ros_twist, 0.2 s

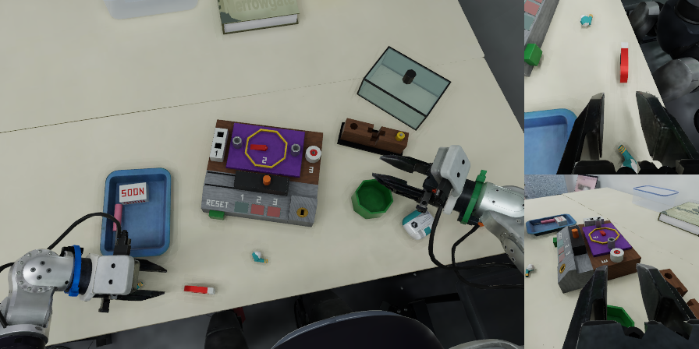R 273 -190 125, 64 73 -26, 75 -66 1, 23. L 197 185 52, -19 -75 -64, -96 27 -3, 26. Camera 104 41 686, 34 -8 -94, -23 -97 0

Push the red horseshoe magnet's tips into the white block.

right_twist: {linear: {x: 0.000, y: 0.000, z: 0.000}, angular: {x: 0.00, y: 0.00, z: 0.00}}
right_gripper: {position: 0.024}
left_twist: {linear: {x: -0.005, y: -0.001, z: -0.006}, angular: {x: 0.03, y: 0.00, z: -0.05}}
left_gripper: {position: 0.027}
